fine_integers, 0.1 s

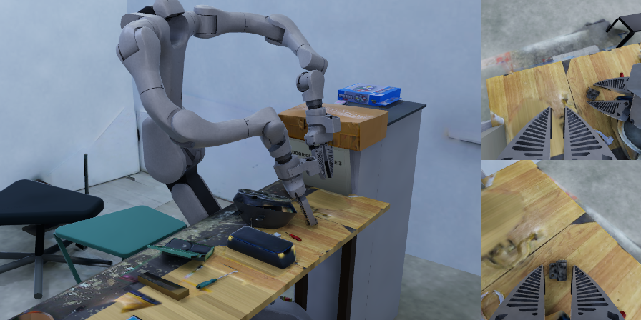R 522 -7 26, 33 21 -92, 53 -85 0, 50. L 548 115 142, 25 -17 -95, -56 -83 0, 22. Camera 882 -1666 849, -33 88 -34, 94 35 0
52189,-681,2621,-28631,-8127,-5855,5022,54838,11505,14221,28852,-8751,4493,2202

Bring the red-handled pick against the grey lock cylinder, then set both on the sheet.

51813,-940,5468,-28261,-8019,-6852,5230,54836,11492,14225,28858,-8751,4488,2284
